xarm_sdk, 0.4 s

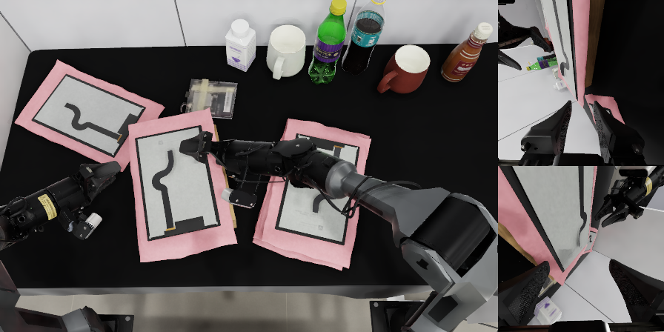R 321 80 132, 33 79 -51, -10 57 82, 99. L 305 273 88, 61 -65 -46, -10 50 -86, 36. Camera -11 -3 857, 39 0 -92, -4 -100 -1
right.set_servo_cartesian([321.1, 79.9, 132.3, 122.1, 15.3, 166.7])
right.set_gripper_position(846)
left.set_servo_cartesian([305.4, 273.1, 88.1, -118.0, 13.7, -144.3])
left.set_gripper_position(310)

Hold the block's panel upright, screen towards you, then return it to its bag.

right.set_servo_cartesian([323.1, 86.0, 110.6, 122.1, 15.0, 166.4])
right.set_gripper_position(850)
left.set_servo_cartesian([313.0, 237.7, 81.4, -116.8, 11.5, -147.1])
left.set_gripper_position(305)
